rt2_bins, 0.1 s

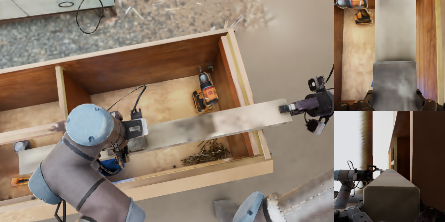R 408 -383 444, -4 100 -4, -1 -4 -100, 78. L 385 100 477, 0 -4 -100, -100 -5 1, 68. Camera 292 -15 1229, 21 -3 -98, -14 -99 0

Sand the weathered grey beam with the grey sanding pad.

0 128 128 128 128 128 128 114 129 115 129 125 128 128 116
